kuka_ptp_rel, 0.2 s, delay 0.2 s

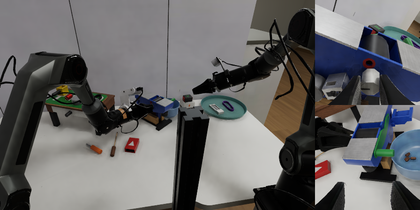R joints -13 106 -58 76 63 -107, 393 -202 185, 37 80 -46, 76 -55 -34, 41. L joints -24 137 -61 31 -61 -37, 439 -16 101, 59 -79 -17, -67 -60 43, 17. Camera -224 70 498, 85 -16 -50, -18 -98 0

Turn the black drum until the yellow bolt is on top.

R: GRIP(42.4)
L: PTP_REL {A1 0.25, A2 0.00, A3 -0.18, A4 0.58, A5 0.13, A6 21.85}
L: GRIP(13.4)
